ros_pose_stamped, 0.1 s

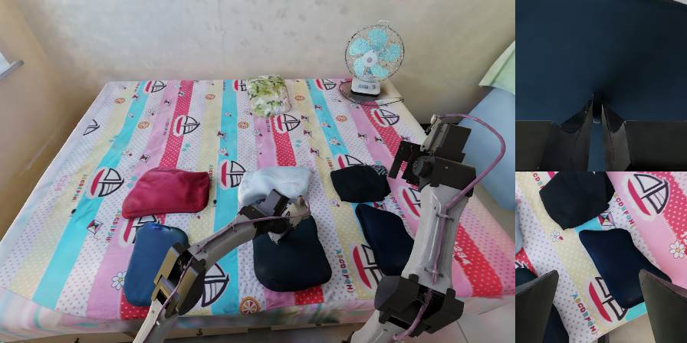R 392 -499 356, 69 -39 -61, -49 -87 -1, 86. L 383 -159 74, 23 -59 -77, -93 -36 0, 9. Camera -58 -37 894, 68 -4 -73, -7 -100 -1
right_pose: {position: {x: 0.3922, y: -0.4994, z: 0.3559}, orientation: {x: 0.867, y: -0.229, z: 0.429, w: 0.110}}
right_gripper: {position: 0.0862}
left_pose: {position: {x: 0.3834, y: -0.1588, z: 0.0738}, orientation: {x: 0.775, y: -0.534, z: 0.278, w: 0.192}}
left_gripper: {position: 0.0095}

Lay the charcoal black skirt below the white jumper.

right_gripper: {position: 0.0870}
left_pose: {position: {x: 0.3809, y: -0.1687, z: 0.0670}, orientation: {x: 0.761, y: -0.547, z: 0.280, w: 0.210}}
left_gripper: {position: 0.0000}
